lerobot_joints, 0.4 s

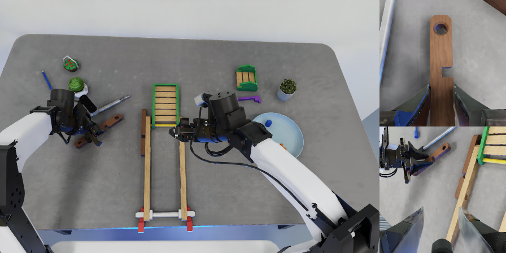R joints 31 90 73 -28 -28 29, 338 -19 195, 28 72 -64, 32 -70 -64, 36. L joints 0 109 70 -28 22 44, 424 238 33, 33 -37 -87, -74 -67 1, 24. Camera 3 -1 842, 48 -7 -88, -1 -100 8
{"right_j1.pos": 30.7, "right_j2.pos": 90.0, "right_j3.pos": 72.9, "right_j4.pos": -27.8, "right_j5.pos": -28.1, "right_j6.pos": 28.8, "right_grip.pos": 42, "left_j1.pos": -0.2, "left_j2.pos": 109.3, "left_j3.pos": 70.4, "left_j4.pos": -28.3, "left_j5.pos": 22.1, "left_j6.pos": 44.1, "left_grip.pos": 28}

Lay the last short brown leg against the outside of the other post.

{"right_j1.pos": 30.7, "right_j2.pos": 90.0, "right_j3.pos": 72.9, "right_j4.pos": -27.8, "right_j5.pos": -28.1, "right_j6.pos": 28.8, "right_grip.pos": 42, "left_j1.pos": -0.5, "left_j2.pos": 107.9, "left_j3.pos": 72.4, "left_j4.pos": -31.7, "left_j5.pos": 21.5, "left_j6.pos": 44.1, "left_grip.pos": 0}
